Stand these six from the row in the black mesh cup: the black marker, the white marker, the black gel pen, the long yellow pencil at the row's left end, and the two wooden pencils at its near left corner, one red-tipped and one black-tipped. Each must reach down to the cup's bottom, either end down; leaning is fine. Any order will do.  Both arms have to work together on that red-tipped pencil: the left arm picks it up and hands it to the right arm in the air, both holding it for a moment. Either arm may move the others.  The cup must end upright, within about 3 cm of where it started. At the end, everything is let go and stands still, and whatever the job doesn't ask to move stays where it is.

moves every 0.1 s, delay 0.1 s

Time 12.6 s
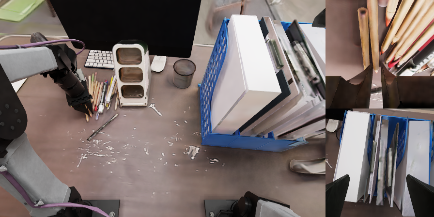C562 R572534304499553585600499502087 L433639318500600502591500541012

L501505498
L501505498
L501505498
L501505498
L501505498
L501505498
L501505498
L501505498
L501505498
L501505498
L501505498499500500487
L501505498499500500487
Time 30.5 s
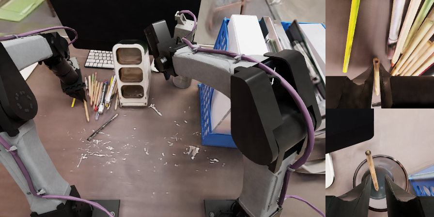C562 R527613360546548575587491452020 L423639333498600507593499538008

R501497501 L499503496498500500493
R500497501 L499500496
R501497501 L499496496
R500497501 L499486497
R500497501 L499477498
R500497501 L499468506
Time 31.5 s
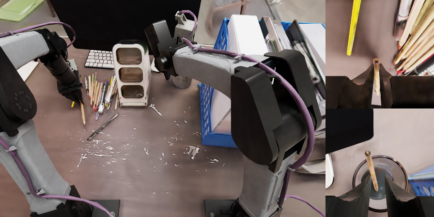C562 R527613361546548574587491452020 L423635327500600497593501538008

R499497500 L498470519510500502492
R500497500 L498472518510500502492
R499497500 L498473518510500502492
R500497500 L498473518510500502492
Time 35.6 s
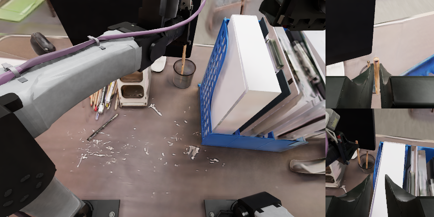C562 R549535315491529595600501509020 L527580360546528584589486456008

R492518504495491497500 L516513524505497502492
R491519507494494498500 L509504514504498502492
R494519507494496498500 L506499508504498501492
R495518508494497499500 L504499504503499502492
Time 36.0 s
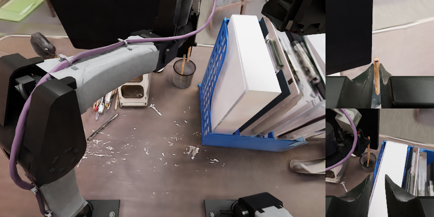C562 R548535314486528595599500515020 L530583365544526586590488458008

R496518508494498499500 L504500503502499502492
R497516507495498499500 L504502502
R498512506496499499500 L504504502
R499505503 L504505501
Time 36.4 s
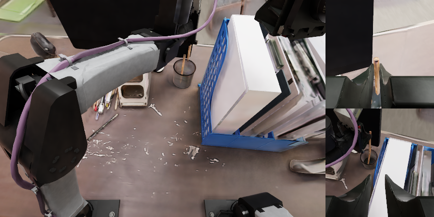C562 R547539315484532593599499517020 L530582366543525587590489458008

L502503501
hold
L500497501
L500498501
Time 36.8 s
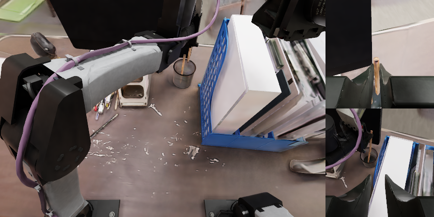C562 R547540316484534593598499517020 L531584366543526587590491458008

hold
hold
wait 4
R500498500 L499510498499500501492
R500498499 L497521496497500502492
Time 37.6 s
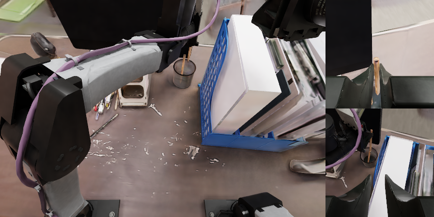C562 R547540316484534593598499517020 L531583366543525587590490458008

R500498499 L497533494497500502492
R500498499 L496545492496500503492
R500498500 L496555490495500504492
R500498500 L496558489494500504492
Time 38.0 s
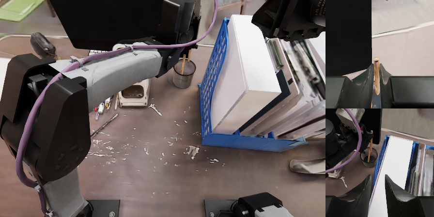C562 R547540316484534593598499517020 L531586366543522588590490458008

R500498499 L496560488495500503492
L496559488495500503492
L496557489495500503492
L496554489495500503492
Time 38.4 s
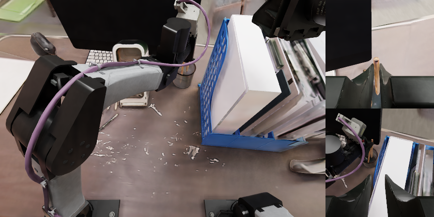C562 R547540316484534593598499517020 L531600365543521588590490458008

L496547489495500503492
L496542489495500503492
L497529491496500503492
L497520493496500502492
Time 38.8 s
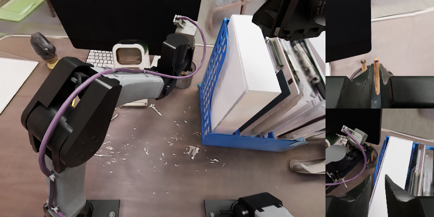C562 R547540316484534593598499517020 L531608364543522587590490458008

L497515494497500502492
L496515494497500502492
L496515494497500502492
L496515494497500502492
L496515494497500502492
L496516493496500502492
L497515494497500502492
L498511496
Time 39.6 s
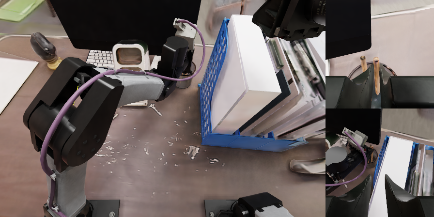C562 R547540316484534593598499517020 L531610363543523587590490458008

L499506497
L500503498
hold
hold
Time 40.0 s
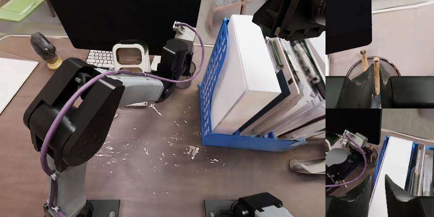C562 R547540315484534593598499517020 L530612363543524587590491458008

hold
L500500500499500500514
L500501500499500500513
L498496502500499500511
L496491504
L495485503
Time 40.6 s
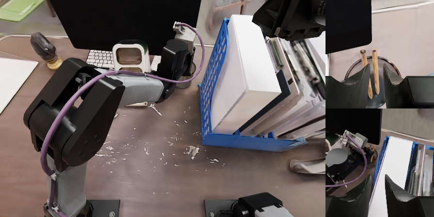C562 R547540315484534593598499517020 L530612362543525587590491458020

L495476503
L492466499
L490457496504499497500
L485452489504500498500
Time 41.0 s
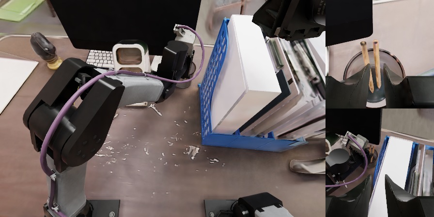C562 R547540315484534593598499517020 L529615361542531585591492458020

L481455485502501499500
L476465479499503502500
L474473476497505504500
L469478473495507506509
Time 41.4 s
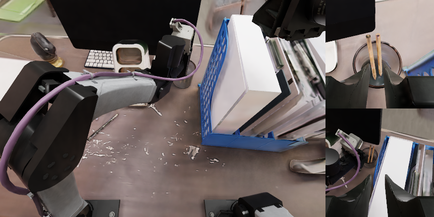C562 R547540315484534593598499517020 L524609354542535584591493458020

L467480471494509506509
L460482462491511508506
L454485454488513509500
L446488451487513510500
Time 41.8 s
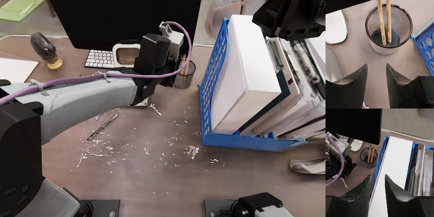C562 R547540315484534593598499517020 L508611338541558571588497452029

L441490452488514511500
L435499458488514512500
L432507464488514513500
L430515472489514513500
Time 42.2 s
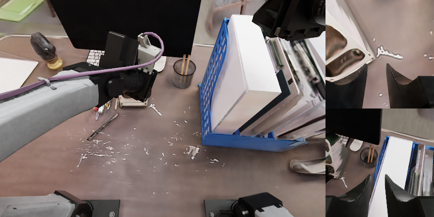C562 R547540315484534593598499517020 L488614324536576554584499446029

L429520475489515512500
L437520480491514510500
L445520484493513508500
L466522490496512505500
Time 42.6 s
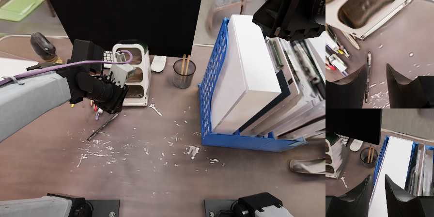C562 R547540315484534593598499517020 L463622314527589537580501440029

L480524493497509502500
L493515496499507500500
L498504500500504498500
L500497503502503497500
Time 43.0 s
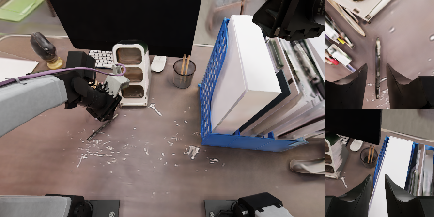C562 R547540315484534593598499517020 L456630311524592530575502434029

L500496503502501497500
L500496503502501497500
L501496503501501497500
L501496502501501497500
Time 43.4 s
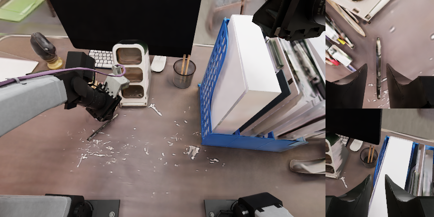C562 R547540315484534593598499517020 L456630311525592530574502433029

L501496502
L501497502
L501497502
L500497502
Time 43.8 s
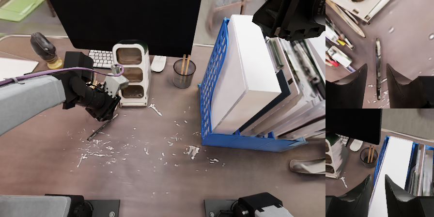C562 R547540315484534593598499517020 L456630311527592530574500433029

L500497502
L500497502
L499497502
L499497502
L500497502
L500497503
L500497503
L500498502
L500499501
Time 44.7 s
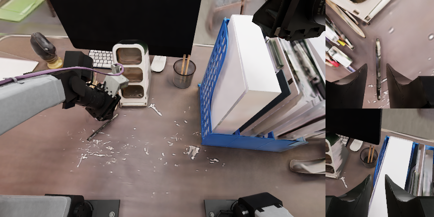C562 R547540315484534593598499517020 L456630311527591530574500433029

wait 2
L502505499
L505510497
L504517496
L503525491
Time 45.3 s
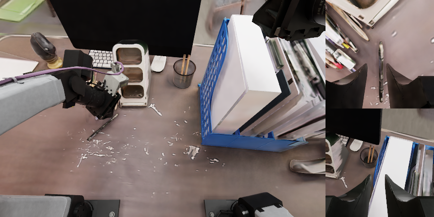C562 R547540315484534593598499517020 L456629314528590533574502433029

L503529486495501500500
L502531484494501501500
L502529484493500501500
L502526484493500501500
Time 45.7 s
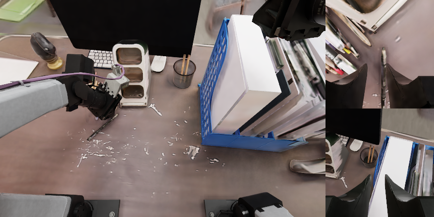C562 R547540315484534593598499517020 L457633315528589535574504433029

L503521485494500500500
L502519485494500500500
L502517485494500501500
L503517485494500501500
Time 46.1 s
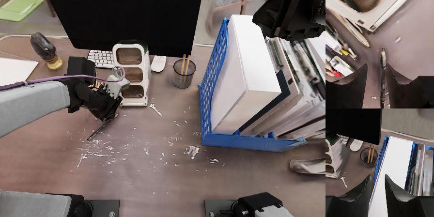C562 R547540315484534593598499517020 L457634314528590535574503433029

L503517485494500500500
L502517485494500500500
L501514488495500501500
L501507493
L501503498
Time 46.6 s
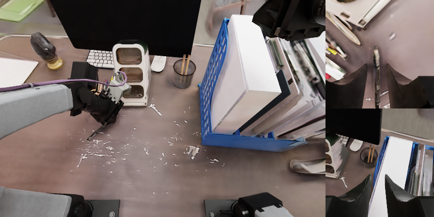C562 R547540315484534593598499517020 L457638311528591531574501432029

L500502498
L500502498
L500502498
L500502498
L500502498
L500503498
L500502498
L500502498
L500502498
L500502498499500500470
L500502498499500500470
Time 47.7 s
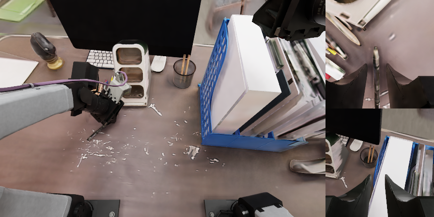C562 R547540315484534593598499517020 L457638311527591531574501433021

L498502499500500501487
L498502499500500501492
L498502499500500500492
L498502499500500500492
L498498498
L498494498
L498485499
L498475499
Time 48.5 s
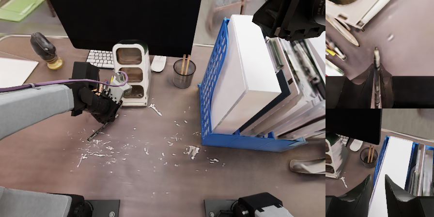C562 R547540315484534593598499517020 L458638311528591530574500433009

L498466504
L499457513506500500492
L500456520509500500492
L500460521510500500492
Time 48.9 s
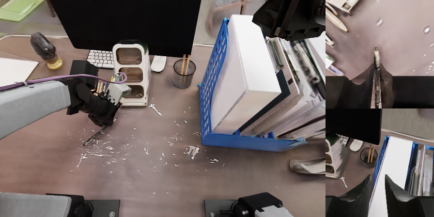C562 R547540315484534593598499517020 L457634306527594523574495433009

L500469518509500500492
L500475515508500500492
L500478514508501499492
L500478514508501499492
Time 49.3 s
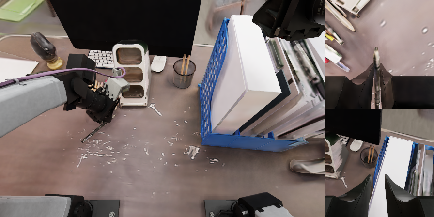C562 R547540315484534593598499517020 L457631307527593524574496433009

L500478514508501499492
L501478514507501499492
L501481513506500499492
L500489508504500499492
L500496502
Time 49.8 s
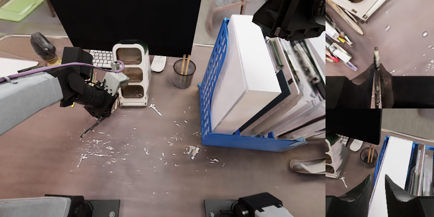C562 R547540315484534593598499517020 L457626310527592530574500432009

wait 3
L509493505504500498492
L517486511508499497492
L532473521516498494492
L544465526520496492492
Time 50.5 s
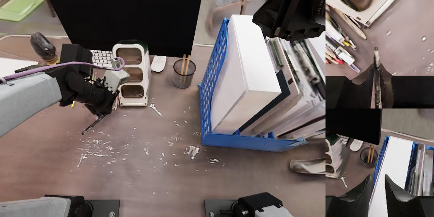C562 R547540315484534593598499517020 L461621315529587539573506432009

L553457529522494487492
L556455529522491484492
L556455530520488480492
L557456531518487478492
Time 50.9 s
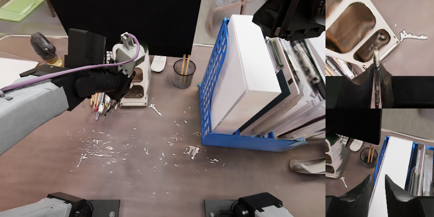C562 R547540315484534593598499517020 L479606326541568562574515435009

L555459534516486475492
L554460539516486474492
L551468545515486473492
L549475548515486473492
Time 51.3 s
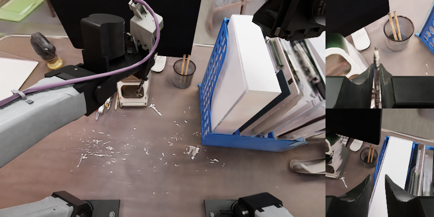C562 R547540315484534593598499517020 L500586339551532580582510443009

L545483549515486474492
L542489549514487475492
L534506546509489481492
L528520543504490487492
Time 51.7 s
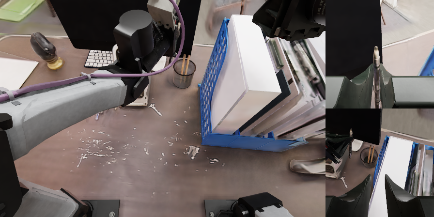C562 R547540315484534593598499517020 L518573355549495587587498451009

L519528534499492493492
L514528526498494495492
L507519515498496497492
L504514508498497498492
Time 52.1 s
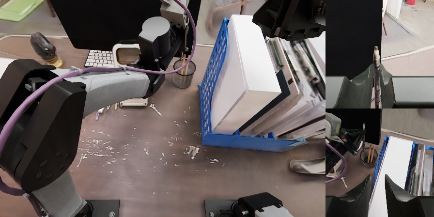C562 R547540315484534593598499517020 L524578365544488589589494455009

L502512504498497498492
L502512504498497498492
L502513503497497498492
L502514502497498499492
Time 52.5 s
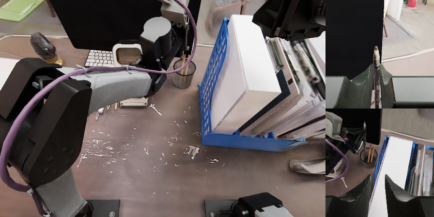C562 R547540315484534593598499517020 L524578366543488590590492456009

L501509501
L500504501
hold
hold
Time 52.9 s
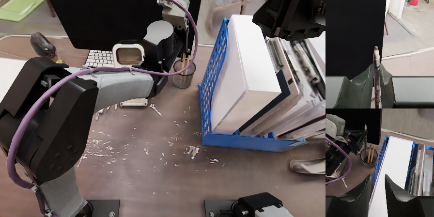C562 R547540315484534593598499517020 L525581367541489591590491458009

hold
L500511498499500502492
L499521496497500503492
L497532495497500503492
L496541493497500503492
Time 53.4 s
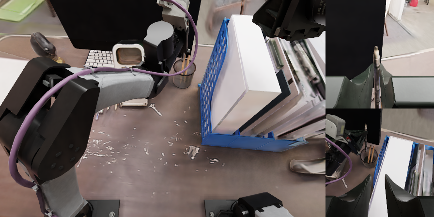C562 R547540315484534593598499517020 L525581367541488590590490458009

L495553492496500504492
L495558492495500504492
L496558492495500504492
L496555491495500504492
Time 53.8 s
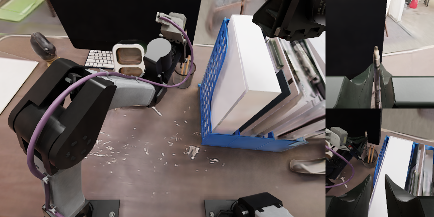C562 R547540315484534593598499517020 L524591366541486590590490458009

L496552491496500504492
L496549491496500503492
L496544492496500503492
L496540492496500503492
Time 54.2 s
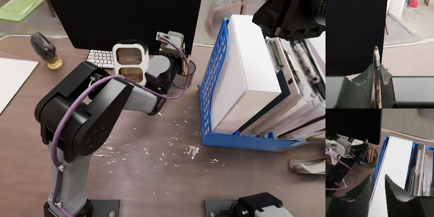C562 R547540315484534593598499517020 L524603364541486590590490458009

L497526494497500503492
L498516496497500503492
L498511496498501502492
L497510496498500502492
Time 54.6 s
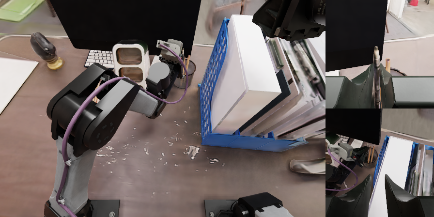C562 R547540315484534593598499517020 L524608364541487590590490458009

L497510496498500502492
L497511496498500503492
L497511496498500503492
L497511496498501503492
L497511496498500502492
L498509497
L498505498
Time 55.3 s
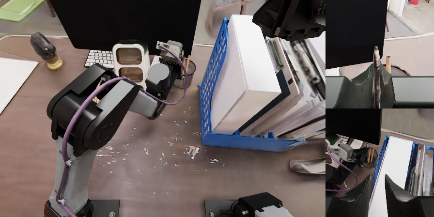C562 R547540315484534593598499517020 L524609364541488591590490458009

L499503499
L500503499
L500503499
L500503499
L500503499
L500503499
L500502499
L500502500
L500502500
L500502500
L500502500
L500502500499501501514
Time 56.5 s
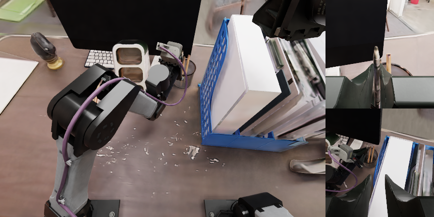C562 R547540315484534593598499517020 L523609363541488591590491458009

L500502500499500501513
L497497502499500500510
L496485505
L495480504
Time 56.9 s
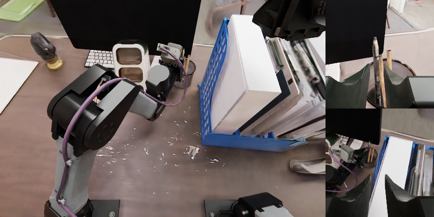C562 R547540315484534593598499517020 L523611363541490591591492458021

L495474503
L493467497
L491460492503500497500
L488454488502499497500
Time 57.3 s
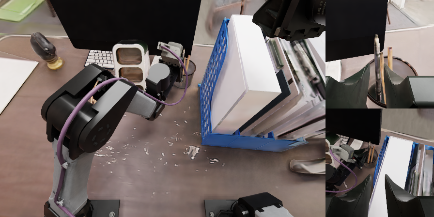C562 R547540315484534593598499517020 L522612362541495591591492459021

L487449486502499496500
L483446484500499496500
L480447482497498496500
L477450480494498496500
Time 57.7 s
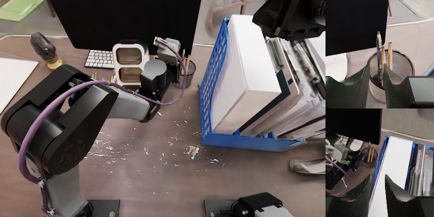C562 R547540315484534593598499517020 L518607354541506591591493459021

L475450478493497496500
L462455472489496498506
L451459466485494500506
L436463467481493503500
